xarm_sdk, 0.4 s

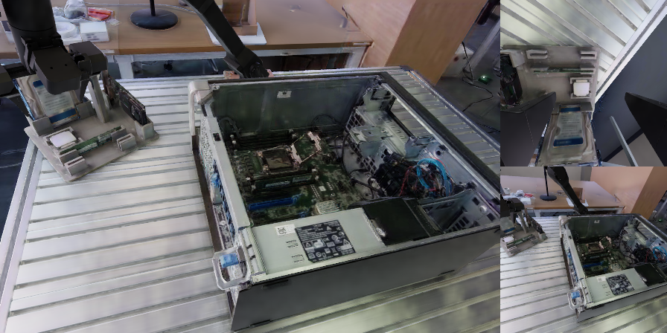R 372 -264 152, 3 -14 -99, 89 -44 8, 86. Camera 719 168 504, -68 -12 -72, -29 95 11
arm.set_servo_cartesian([372.4, -263.7, 152.1, 175.2, 6.4, 63.3])
arm.set_gripper_position(848)

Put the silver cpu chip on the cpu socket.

arm.set_servo_cartesian([352.5, -306.0, 58.2, 181.7, 16.1, 63.1])
arm.set_gripper_position(850)
